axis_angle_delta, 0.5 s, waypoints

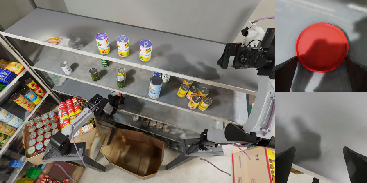R 272 -436 737, 84 3 -54, 3 -100 0, 87. L 519 163 20, 91 0 -41, 0 -100 -1, 86. Camera -187 -7 1199, 55 -2 -83, -3 -100 0

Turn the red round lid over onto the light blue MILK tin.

right position: -2.7 4.6 0.5; rotation: 0.17 -0.05 0.98 7.4; gripper: 8.2
left position: -5.1 -4.2 4.8; rotation: 0.17 -0.99 -0.04 7.8; gripper: 8.0
